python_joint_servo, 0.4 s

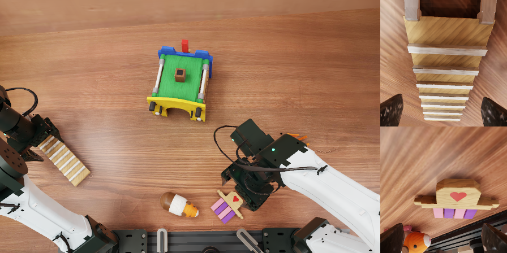R joints 35 80 41 -52 -24 85, 122 -78 57, -24 35 -91, -77 -64 -4, 68. L joints 37 122 85 -73 3 -8, 252 427 48, -22 -23 -95, 72 -69 0, 72. Camera 50 10 786, 33 3 -94, -1 -100 -4
right.servo_j([0.616, 1.399, 0.711, -0.911, -0.418, 1.482])
right.gripper.move(0.068)
left.servo_j([0.639, 2.129, 1.481, -1.274, 0.059, -0.142])
left.gripper.move(0.072)

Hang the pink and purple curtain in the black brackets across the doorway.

right.servo_j([0.623, 1.385, 0.680, -0.918, -0.414, 1.490])
